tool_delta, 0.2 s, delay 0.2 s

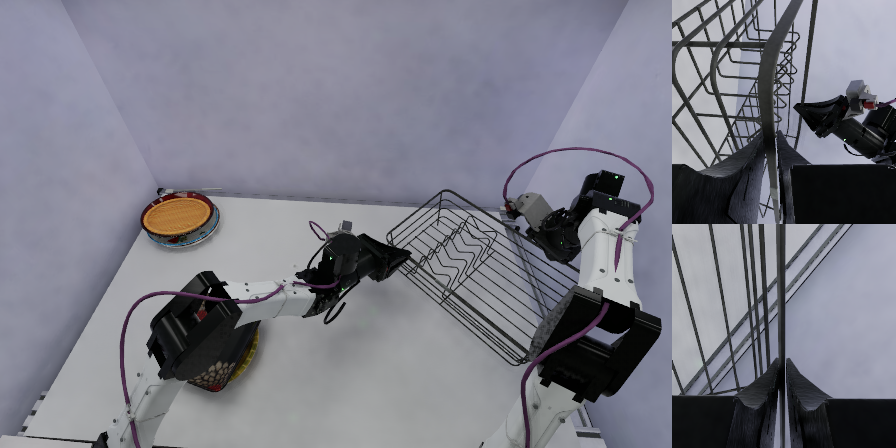R 493 629 489, 4 87 49, 71 -37 60, 4. L 163 643 499, 74 17 65, 13 -99 11, 9. Camera 800, 1 74 68, 100 -1 0

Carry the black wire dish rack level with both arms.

R504509489496501499496 L500541494492500498491
